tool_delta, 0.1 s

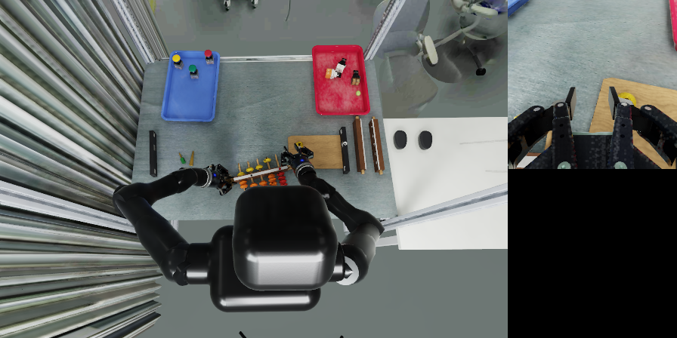R 138 1169 455, -24 56 80, 96 3 27, 44. L -109 1232 327, 60 79 14, -23 0 97, 21. Camera 1247, -1 96 30, 100 2 0

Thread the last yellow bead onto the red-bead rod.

R498509502500504499501 L500500500500500500479
